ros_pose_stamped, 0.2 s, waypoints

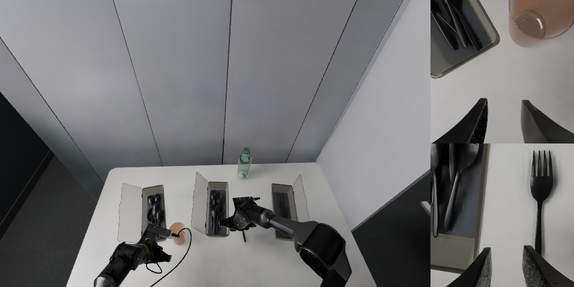R 285 -77 80, 16 8 -98, 5 -100 -7, 26. L 189 245 129, 32 -9 -94, -27 -96 0, 26. Camera -62 36 976, 68 -4 -73, -5 -100 1
right_pose: {position: {x: 0.2852, y: -0.0774, z: 0.0796}, orientation: {x: -0.996, y: -0.021, z: -0.079, w: 0.037}}
right_gripper: {position: 0.0261}
left_pose: {position: {x: 0.1886, y: 0.2450, z: 0.1285}, orientation: {x: 0.976, y: -0.133, z: 0.168, w: 0.025}}
left_gripper: {position: 0.0265}

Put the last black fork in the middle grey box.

right_pose: {position: {x: 0.2798, y: -0.1160, z: 0.0500}, orientation: {x: -0.996, y: -0.028, z: -0.085, w: 0.002}}
right_gripper: {position: 0.0274}
left_pose: {position: {x: 0.1883, y: 0.2453, z: 0.1281}, orientation: {x: 0.977, y: -0.132, z: 0.168, w: 0.023}}
left_gripper: {position: 0.0273}
